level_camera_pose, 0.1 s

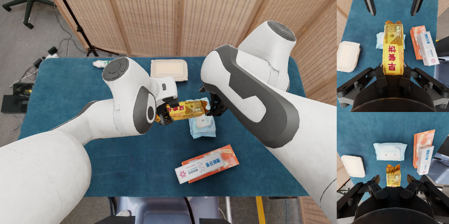R 121 604 275, -32 94 -6, 15 -1 -99, 85. L -9 649 253, 35 94 5, 16 -1 -99, 50. Camera 848, -2 93 37, 100 2 0
R530651319468594494515499401085 L498662313535594505516499401050

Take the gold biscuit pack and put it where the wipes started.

R528651319466594495515500401085 L498663314534594505516499401010
